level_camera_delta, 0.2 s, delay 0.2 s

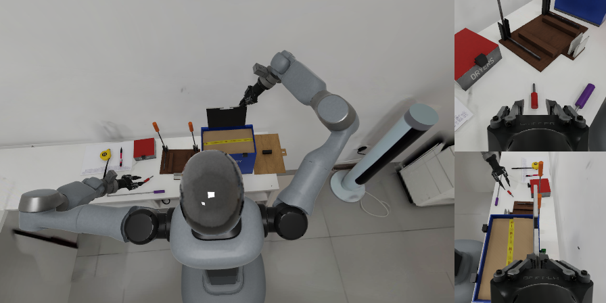R 55 908 762, -57 82 -6, -8 2 100, 8. L -486 1277 542, 48 75 46, 70 0 -71, 39. Camera 1323, 0 87 50, 100 0 0

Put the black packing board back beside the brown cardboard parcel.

R501510500500500500492 L500500500500500500499
